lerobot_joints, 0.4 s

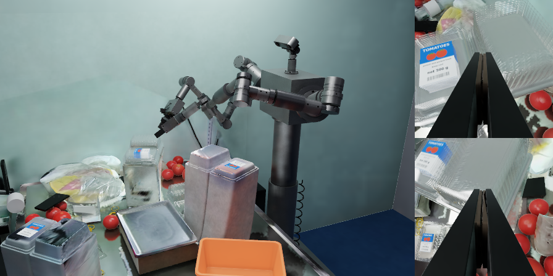R joints 122 -103 -65 -112 20 97 7, 551 -278 330, 64 28 -71, 10 -95 -28, 0. L joints -19 87 14 -77 -49 40 -91, 597 -156 331, 65 -43 -63, -59 -80 -7, 0. Camera 976 1617 969, -32 -88 -34, -94 34 0
{"right_j1.pos": 121.5, "right_j2.pos": -102.6, "right_j3.pos": -64.6, "right_j4.pos": -111.5, "right_j5.pos": 19.9, "right_j6.pos": 96.8, "right_j7.pos": 6.7, "right_grip.pos": 0, "left_j1.pos": -19.4, "left_j2.pos": 87.5, "left_j3.pos": 14.1, "left_j4.pos": -77.1, "left_j5.pos": -49.0, "left_j6.pos": 39.8, "left_j7.pos": -90.7, "left_grip.pos": 0}

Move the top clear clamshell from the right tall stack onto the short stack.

{"right_j1.pos": 126.7, "right_j2.pos": -98.7, "right_j3.pos": -61.5, "right_j4.pos": -101.9, "right_j5.pos": 21.0, "right_j6.pos": 94.1, "right_j7.pos": 3.8, "right_grip.pos": 0, "left_j1.pos": -19.3, "left_j2.pos": 92.9, "left_j3.pos": 16.3, "left_j4.pos": -62.0, "left_j5.pos": -61.1, "left_j6.pos": 32.6, "left_j7.pos": -78.4, "left_grip.pos": 0}
